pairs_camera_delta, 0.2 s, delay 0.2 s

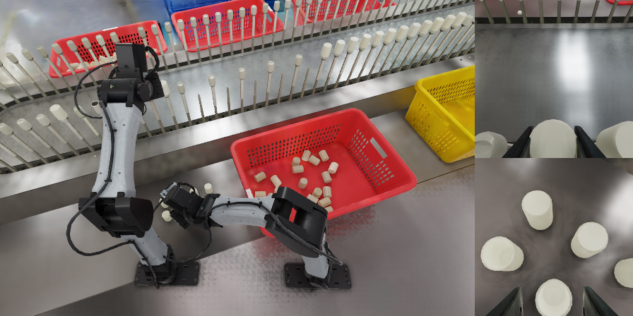R -191 170 856, -49 11 87, 60 -68 42, 41. L -271 -208 743, -23 -30 92, 95 -28 15, 27. Camera 874, -2 -54 -84

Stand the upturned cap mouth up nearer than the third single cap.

R: position x=+7 y=-47 z=-73 rotation rx=+1.1 ry=-3.9 rz=+2.2 grip=+3 | L: position x=+6 y=+2 z=-54 rotation rx=+6.7 ry=+1.3 rz=-2.1 grip=-4
